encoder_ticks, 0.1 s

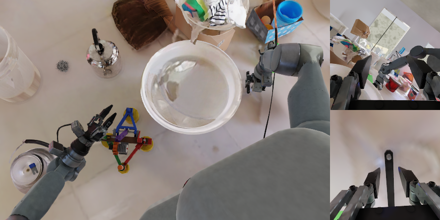R joints 3 53 -142 36 -8 32 12, 378 -572 18, 0 0 -100, 50 86 0, 33. L joints 21 -34 65 -74 -116 -25 79, 421 125 409, 30 -89 34, -80 -4 60, 59. Camera 110 68 1198, 28 -14 -95, -44 -90 0
2079,2654,432,2463,1951,2408,2183,33,2288,1663,2785,1208,733,1767,2943,59

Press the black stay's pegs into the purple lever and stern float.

2060,2660,438,2441,1958,2412,2180,0,2288,1663,2785,1208,733,1767,2943,60
